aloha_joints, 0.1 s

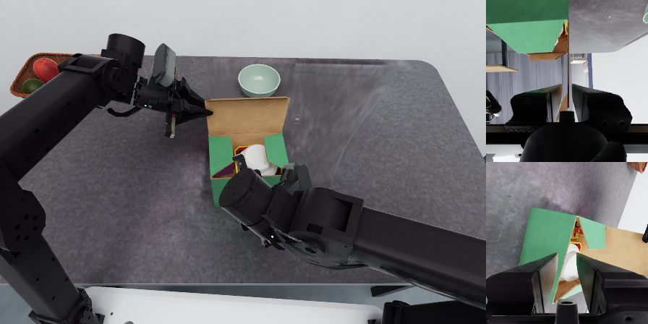R joints 65 83 70 -39 27 120, 227 4 213, 62 32 -71, 64 32 70, 23. L joints -10 106 93 -44 60 56, 396 76 253, 9 -90 -42, 100 8 4, 15. Camera -18 5 717, 53 -1 -85, 2 -100 3
[-0.171, 1.844, 1.630, -0.761, 1.049, 0.984, 0.17, 1.128, 1.444, 1.215, -0.678, 0.475, 2.089, 0.26]

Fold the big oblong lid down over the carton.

[-0.202, 1.710, 1.418, -0.519, 0.971, 1.001, 0.06, 1.128, 1.444, 1.215, -0.678, 0.475, 2.089, 0.28]
